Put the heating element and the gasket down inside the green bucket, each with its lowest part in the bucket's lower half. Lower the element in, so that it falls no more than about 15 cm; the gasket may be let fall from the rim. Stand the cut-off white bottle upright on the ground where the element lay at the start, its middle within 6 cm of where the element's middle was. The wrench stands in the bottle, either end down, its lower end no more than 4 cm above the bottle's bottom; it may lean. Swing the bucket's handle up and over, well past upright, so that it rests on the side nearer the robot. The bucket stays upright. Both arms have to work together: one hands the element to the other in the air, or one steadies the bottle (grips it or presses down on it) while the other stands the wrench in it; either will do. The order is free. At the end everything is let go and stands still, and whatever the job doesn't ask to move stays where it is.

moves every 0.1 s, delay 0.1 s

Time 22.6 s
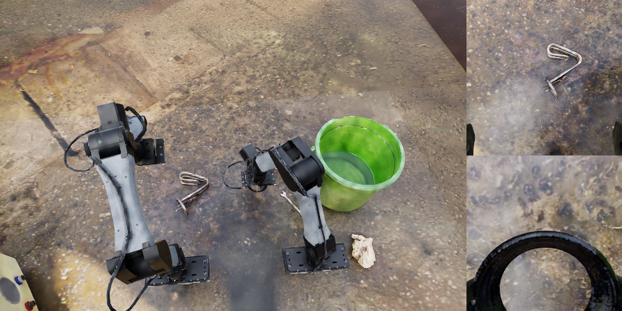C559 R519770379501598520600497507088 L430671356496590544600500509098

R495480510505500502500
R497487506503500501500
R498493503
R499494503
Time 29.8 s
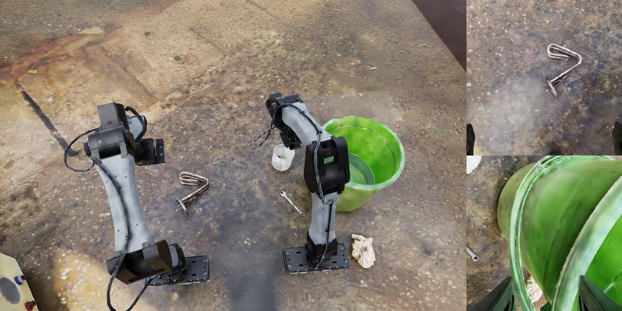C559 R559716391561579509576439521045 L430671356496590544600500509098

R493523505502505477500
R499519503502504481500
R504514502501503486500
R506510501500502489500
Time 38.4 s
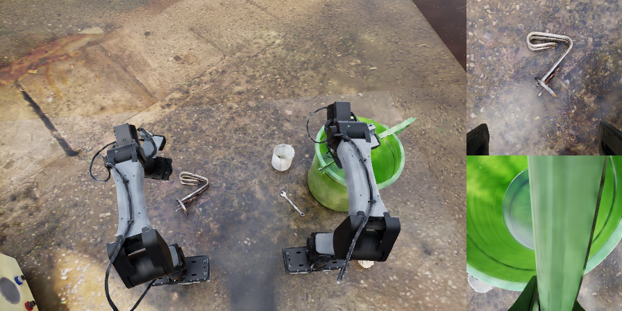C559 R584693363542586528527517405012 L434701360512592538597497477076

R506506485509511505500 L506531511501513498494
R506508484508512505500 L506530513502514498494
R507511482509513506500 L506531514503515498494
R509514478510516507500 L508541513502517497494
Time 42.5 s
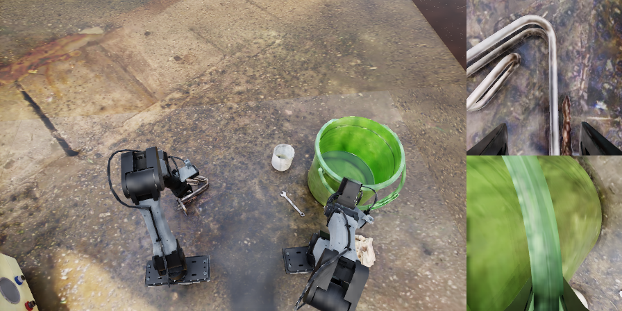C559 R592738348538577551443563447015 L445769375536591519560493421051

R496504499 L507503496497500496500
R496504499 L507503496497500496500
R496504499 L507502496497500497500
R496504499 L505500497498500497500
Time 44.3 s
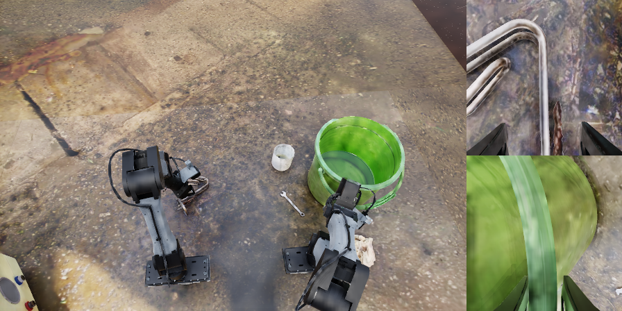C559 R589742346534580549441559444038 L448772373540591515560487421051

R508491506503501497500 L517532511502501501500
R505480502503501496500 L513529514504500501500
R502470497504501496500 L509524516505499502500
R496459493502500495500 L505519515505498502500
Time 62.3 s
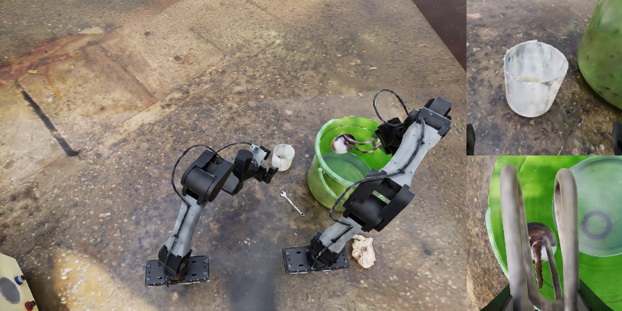C559 R609693377492587548545546423034 L531752395570544556567486428098

R508506512504503484490 L507505519515495499500
R506515512502502484490 L509507520515495499500
R505507512503502486490 L506507515512496500500
R507508513503503486490 L503506512510496500500
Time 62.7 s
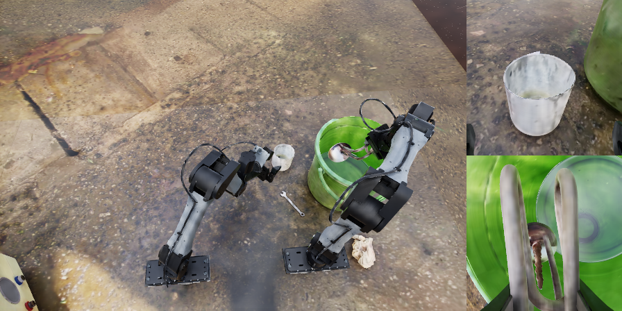C559 R609701377496590543548539422034 L534753398570538560567492426098

R509511514502503485490 L501504512509495500500
R508518515501503485490 L502505513509495499500
R506523514499503485490 L500507510507495500500
R508527515498503485490 L498507508505495500500
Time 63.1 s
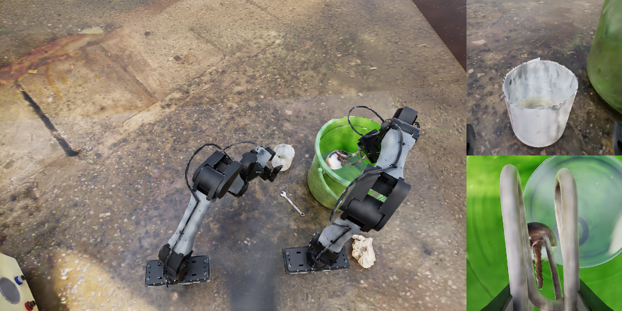C559 R607711378503593537553530420034 L536754400571534562567496426098

R510526516499503485490 L497505506504495500500
R511529516498504486490 L497503506504495500500
R511530516498504485490 L497504506503496500500
R511524516499504486490 L497505506503496500500
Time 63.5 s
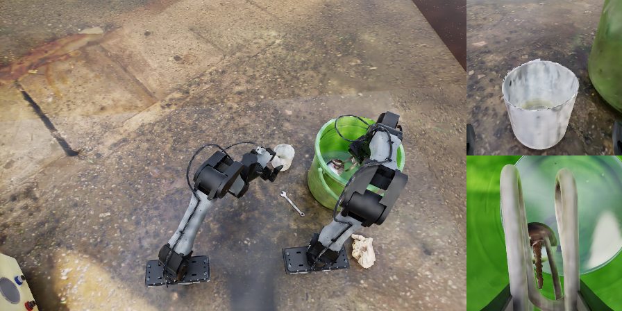C559 R606723379508595529556520419034 L536754400571534562567497426098

R511522514501504487490 L496505506503496500500
R512516513504504489490 L496505506503495500500
R513513512505504490490 L496506506503495500500
R512508512505504490490 L496506506503495500500
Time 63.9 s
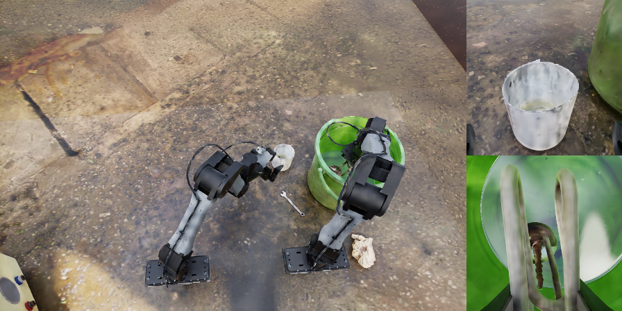C559 R606734379512596524557513419034 L536754400571534562567497426098

R511505512506504491490 L496506506503495500500
R510503512506504492490 L496506506503495500500
R509502511506504492490 L496506506502495500500
R509502511505503493490 L496505504502496500500
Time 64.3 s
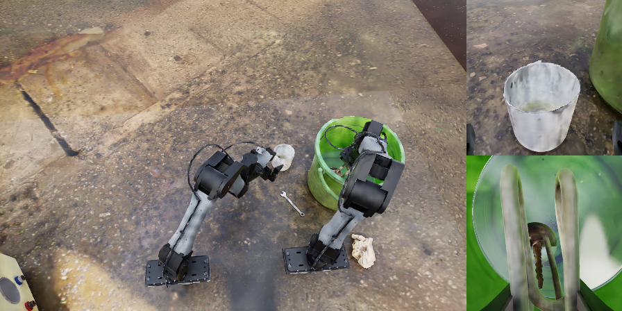C559 R606738380514596525557513419034 L536755401570533563568498426098

R508502510505503493490 L497502504502497500500
R508501510505503493490 L497502503502497500500
R508501509505503493490 L497503503502497500500
R508498509505503493490 L497503503502497500500
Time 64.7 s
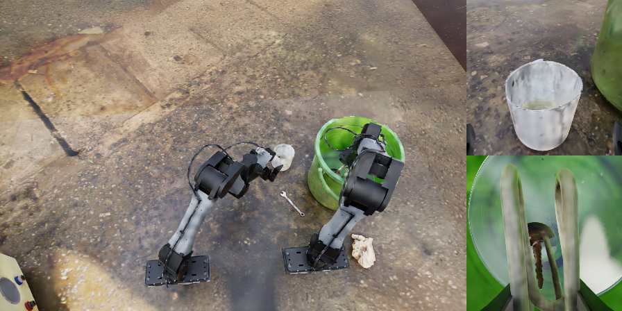C559 R606741380514596525557513418034 L536755401570533563568498426098

R508495510505503493490 L497503503501497500500
R508493510505503493490 L497503503501497500500
R508493509504503493490 L497504503501497500500
R507493509504503493490 L497504503501497500500
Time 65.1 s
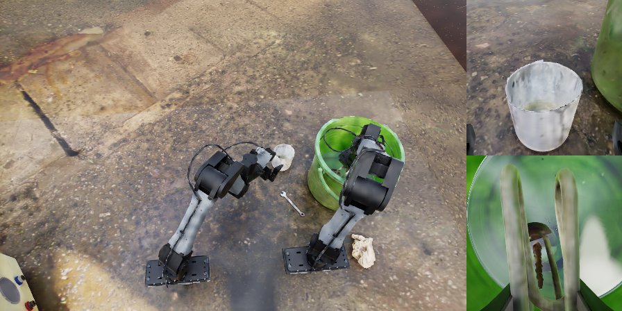C559 R607741380514596525557513419034 L536754401570533564568498426098

R507493508504503493490 L497504503501497500500
R507493508504503494490 L497504503501497500500
R507492508504503494490 L497504503501497500500
R507492508504503494490 L498503503
R507492509504503494490 L499502502
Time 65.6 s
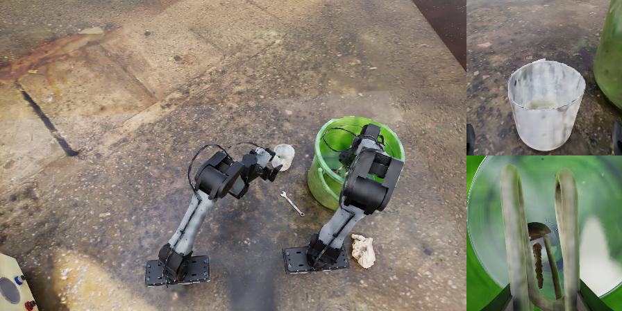C559 R606742380514596525557513419034 L535755401569533565569498427098

R507492508504503494490
R508492508504503494490 L500498501
R507492509504503494490
R508492508504503494490
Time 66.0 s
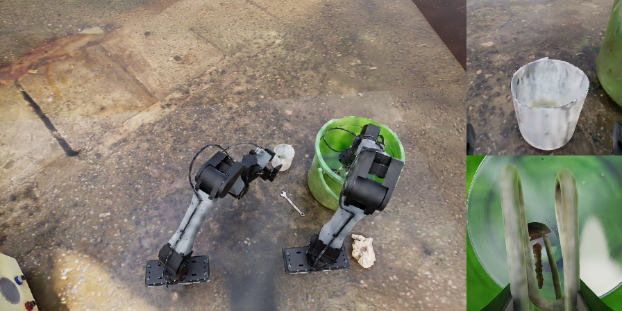C559 R606742380514596525557513419034 L535755401568532565570499428098

R508492508504503494490
R508492509504503494490
R508492509505503493490
R507492509505503493538 L506508503
R508492509505503493538 L511516506
R507492507504503494525 L515524509
R505493505503503494500 L516528509
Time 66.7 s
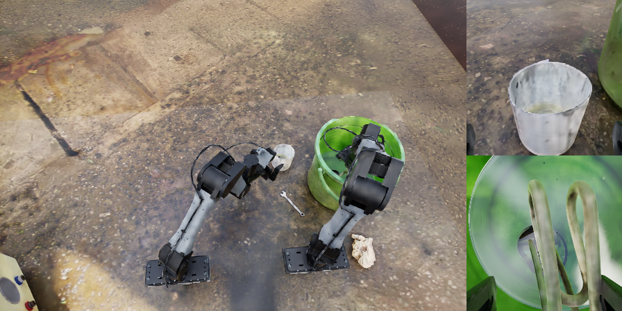C559 R607741381515595526557513419071 L538759404569531566569499428098

R505493505503503495500 L516525510
R505493505503503495500 L516521512
R505481505503503495500 L515518512
R505469505503503495500 L513516512497499502500
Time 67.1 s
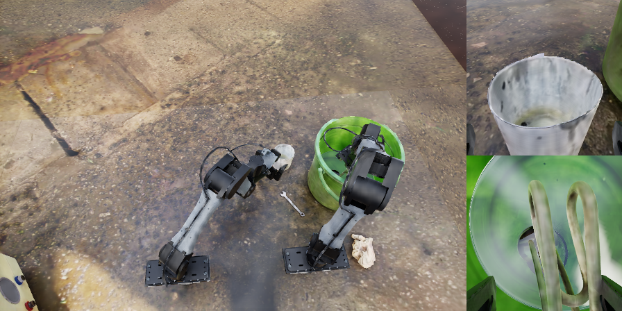C559 R607741381515595526557513419071 L544764408569529566569500428098

R505454505503503495500 L511515510496499502500
R505442505504503494500 L509515508496500502500
R504441503503503494500 L507515506496500502500
R502448499501503495500 L506515505496500503500
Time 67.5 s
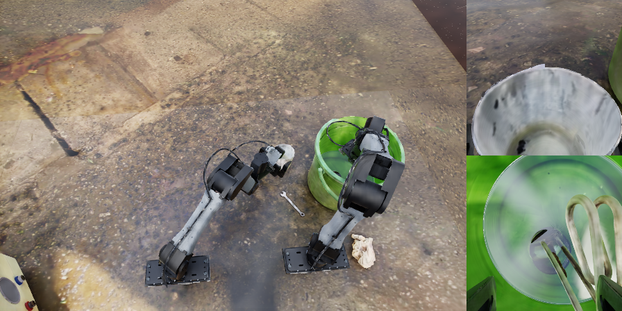C559 R608729384517594529557515419071 L548766412569528567569501428098

R500459496499503497500 L505515504495500503500
R499467494499503497500 L505513503496500502500
R499470494499503497500 L505512503496500502500
R499474495500503496500 L503512501496500502500
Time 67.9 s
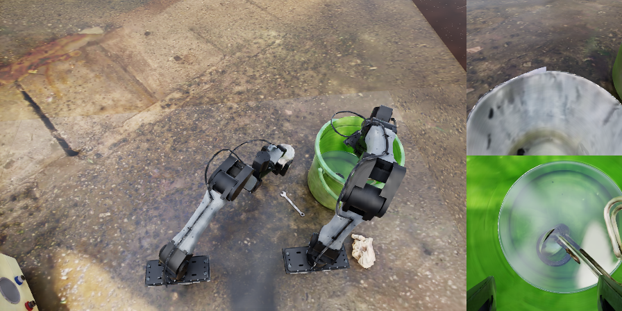C559 R608721383516595527557514419071 L550767414569529566569501428098

R501475497501503496500 L502512501496500502500
R501476498502503495500 L502510501496499502500
R502476499502503495500 L502510501496499502500
R502475500503503495500 L502510501496500502500
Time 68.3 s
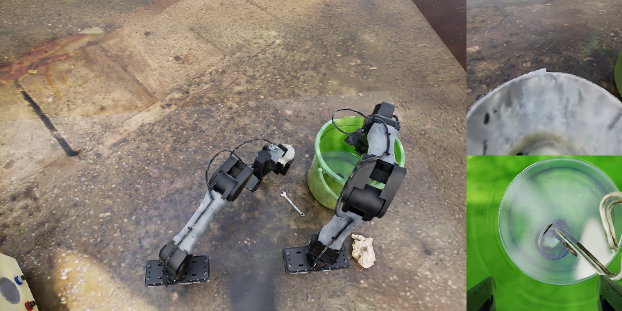C559 R608718383515595526557513419071 L551768415569530566569501428098

R503475501503503495500 L502510501497500501500
R502475500503503495500 L502511501497500501500
R502478500503503495500 L501511500496500502500
R502482500503503495500 L500510499496500502500
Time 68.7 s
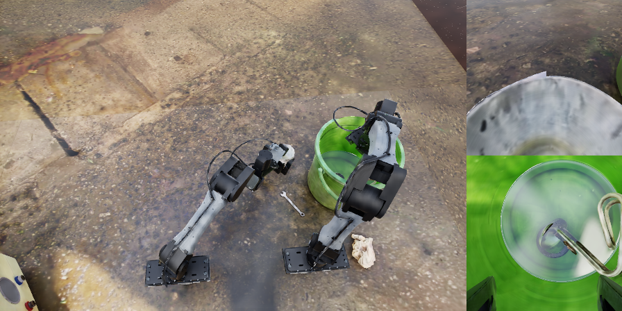C559 R608714383515595526557513419071 L552769416569530566569501428098

R502484500503503495500 L500508498497500501500
R503484501503503494500 L500506499497500501500
R503484501504503494500 L500506499
R503484502504503494500 L500506499
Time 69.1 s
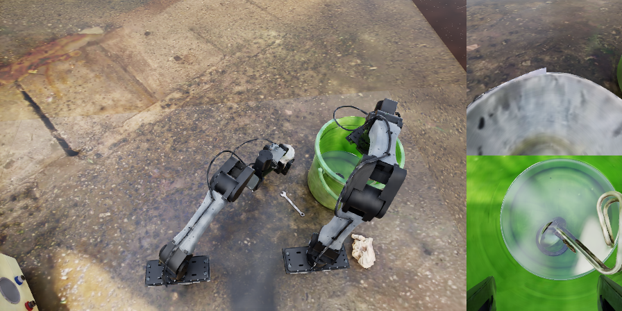C559 R608714382515596525557513419071 L552769416569530566569501428098

R503484502504503494500 L500506498
R503485502504503494500 L500506498
R503485502504503494500 L500506499
R503485502504503494500 L500505499
R503485502504503494500 L500505499
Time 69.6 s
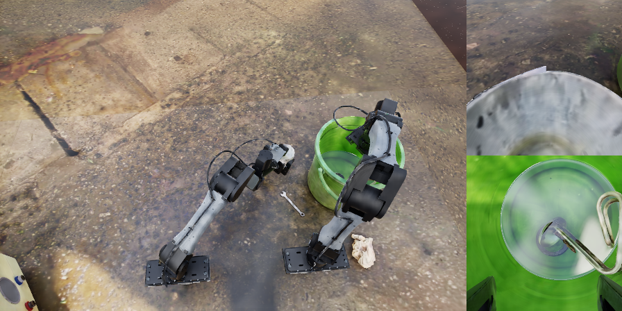C559 R608714382515595526557513419071 L552769416568531566569500428098

R503485502504503494500 L499505499
R503487501503503495500 L500505498
R504493501502502496500 L499505498
R504499500 L499505499
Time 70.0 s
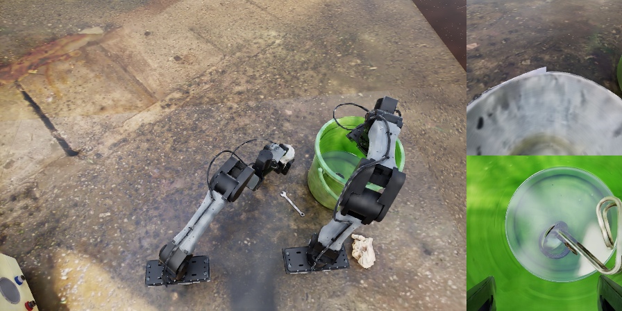C559 R608710383519594529556514418071 L552769416568531566569500428098

R503501500 L499505498
R503501500 L499505498
R503501500 L499505498
R502502500 L499505499
R502502500 L499505499
R502501500 L499505499
R502502500 L499504499
R502502500 L499504499
R502502500 L499504499
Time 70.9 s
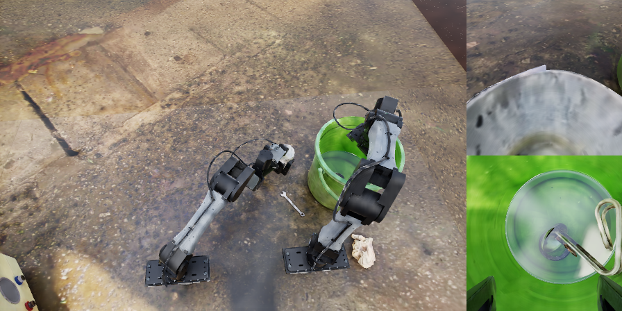C559 R608710383519594529556514418071 L552770416568531566569500428098

R502502500 L500503499
R502502500 L499503499
R502502500 L500503499
R501502500 L500502499
R500502499 L500502499
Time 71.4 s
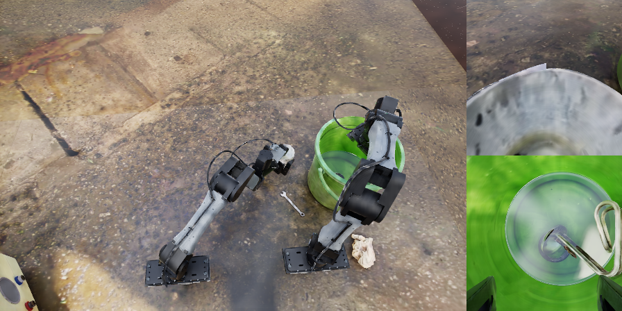C559 R609710383520593529556513418071 L552770416568532566569499428098

R500502499 L500502499
R500502499 L500502499
R500502499 L500502499
R500502499 L500502499
R500502499
R489498498 L500501500500500500494
R478494498 L500501500500500500494
R464491496498497500500 L500500500500500500488
R457490492496494501500 L500499500500500500488
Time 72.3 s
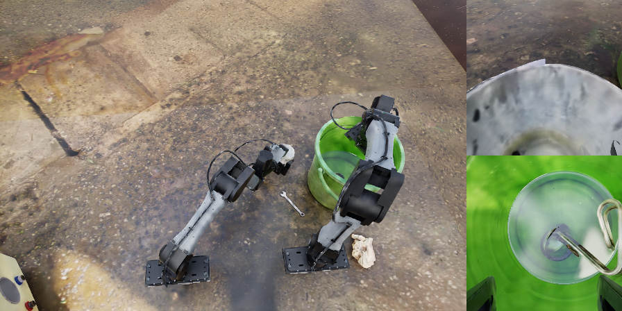C559 R603708384521593530557514419071 L552771415568533566569499428089

R460493489494493501500 L500499501500500500488
R462499485491488501500 L500499501500500500488
R462504483488483500500 L500499501500500500494
R461507482487479500494 L498487500500500500494
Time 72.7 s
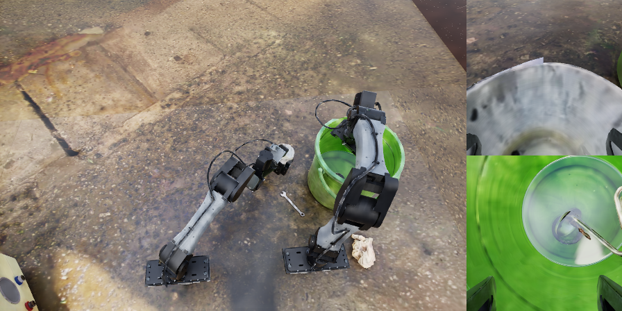C559 R591705383518594530566511426071 L552771415568533565569499428088

R461508482486475499494 L497475498500500500494
R466508482487476499494 L489464495500500500504
R469507482487477499500 L482452493
R475506484489480499500 L483446497503499498500
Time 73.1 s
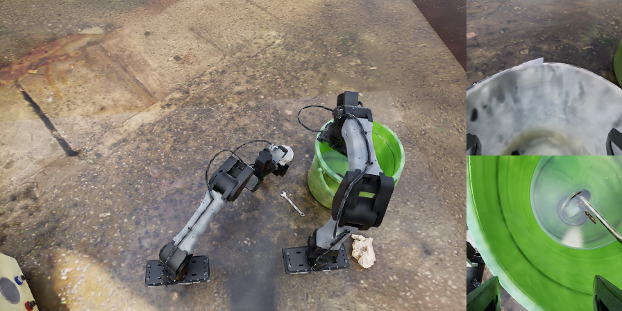C559 R579706381513596524581504442064 L549770411567538564569498428088

R477505484490481500500 L478449498505500496500
R478505485490482500500 L468457499506500496500
R476505486490481500500 L459467495505500496500
R481504488492485500500 L470470499506500496500
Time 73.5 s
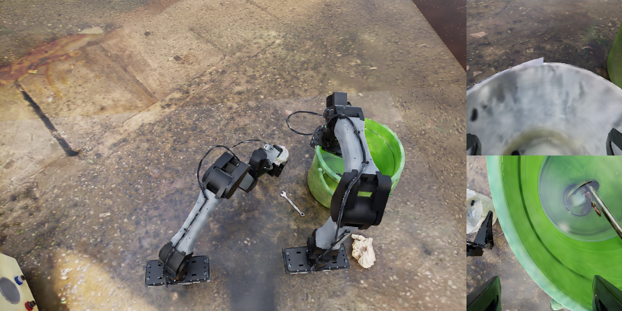C559 R574707378510597520589500455064 L541764408566539564571497429088

R481504489492486500494 L474467499508501495500
R481504489491485501494 L475463497510502495500
R478504488490483500500 L467464493509503495500
R482504490492486501500 L474464498510503495500
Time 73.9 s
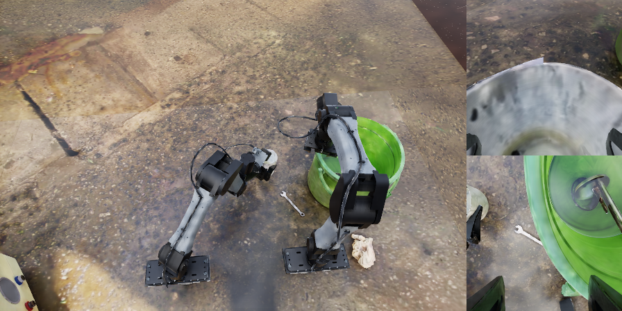C559 R568707376509598516595497468059 L529765404564541565572496431088

R482504492492486501500 L473464500510502495500
R481504492491485501500 L472465498510503495500
R477505492490483501500 L466467493510503496500
R481505493491486501500 L474467497510503496500
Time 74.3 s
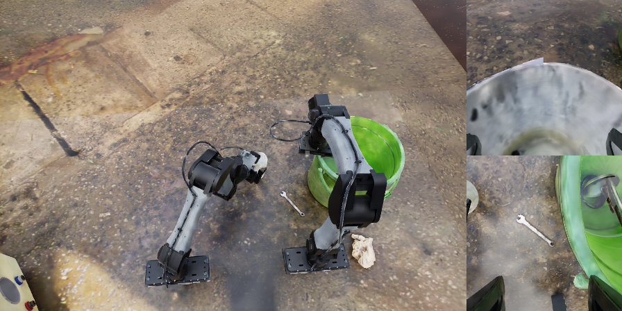C559 R562707375508599514598495481059 L518765401564540565573495431088

R482507492490486501494 L473468497510503496500
R481507492490485501494 L473468495511503496500
R477508492489483501500 L466469492510503497500
R482507492490486501500 L473470496510503497500
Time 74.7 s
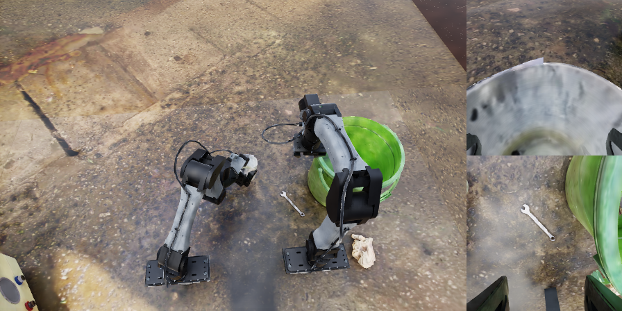C559 R556708374507599509600493497054 L506764397564540566573494432088

R483509491490486501500 L473470497510503497500
R483510491490485500500 L473470495511504497500
R479511491489483500500 L466472490510504498500
R483510492490486501500 L473473494510504498500
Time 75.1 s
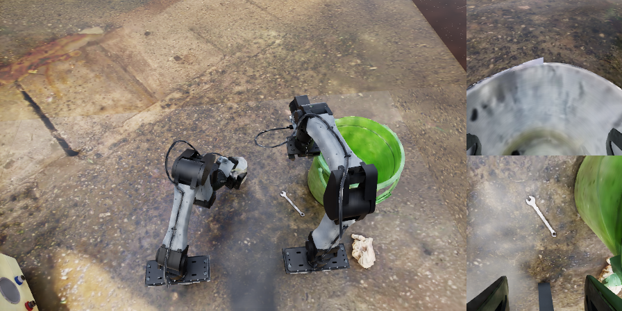C559 R551710372507600505599492510053 L495764394563539567574493433088

R486512492491486501495 L473473495510504498500
R487513492490486501495 L473473493511505498500
R484517491489484500500 L466475489510505499500
R486517492490487500500 L473476493509504499500
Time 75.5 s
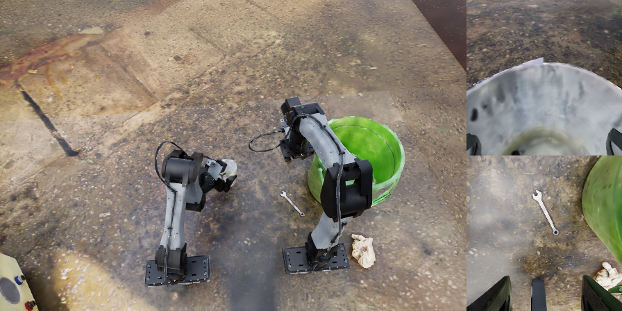C559 R547712372507600502597492523049 L483763391563538568575492434088

R490519492490488501500 L473476493510505500500
R494522493491489501500 L473476491510506500500
R494527493491489501500 L467479486509506500500
R495526492491491501500 L473480490508504500500
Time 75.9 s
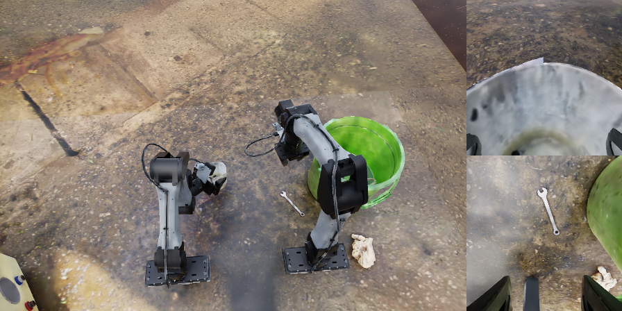C559 R545716372508600499594493532049 L472762388563536569576493435088

R496527494492491501500 L474481490508505500500
R499530495492492501500 L474481489508506500500
R500535495492492501500 L467483485508506500500
R500530495492493501500 L472486487506505501500
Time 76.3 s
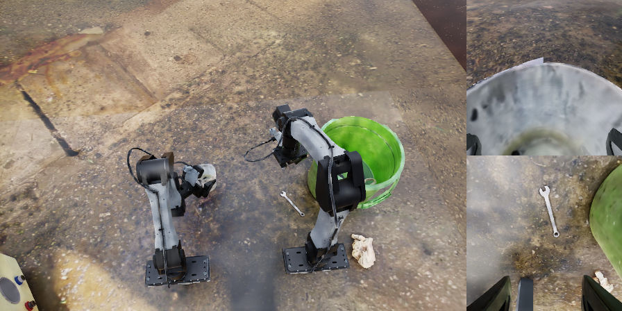C559 R545722371509600497592493538049 L463761386562534570576494435088

R502535496493492501500 L475489485505506501500
R503540497493491501500 L475491484505507501500
R505546496492490501500 L473492483504507500500
R506549497491490501500 L473503485504506500500
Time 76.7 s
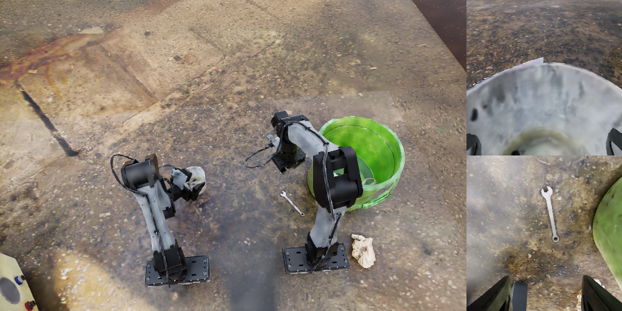C559 R545731371509599494589494545049 L452761383562533571577495436088

R507549499492490501500 L481512488505507500500
R508550499493490501500 L494519490504507500500
R508552498493489501500 L503525488502506499500
R510553497493490501500 L507519489502506498500
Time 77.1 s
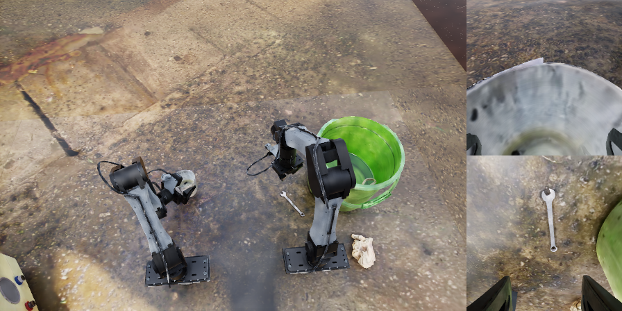C559 R547746372510599490585497553049 L444768380562533571576496435088

R510550496494492501500 L505509494504505499500
R510545495495493501500 L503502498505504500500
R508532495496495501500 L502503497502502500500
R507527494496496500500 L502502496
